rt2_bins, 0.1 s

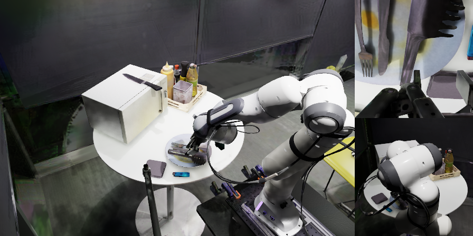R 374 231 103, 30 36 -88, -79 62 -2, 45. Camera -372 732 1031, 67 -39 -63, -50 -86 0

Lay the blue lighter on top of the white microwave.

0 120 136 126 124 132 133 125
